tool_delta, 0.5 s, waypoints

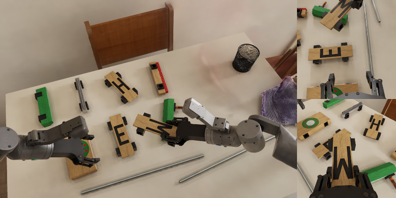R 61 687 309, -81 51 31, 36 1 93, 46. L -167 664 237, 64 73 24, 34 1 -94, 69. Camera 811, 0 85 53, 100 0 0

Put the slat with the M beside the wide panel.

R541468535537501477454 L554495506499499500501
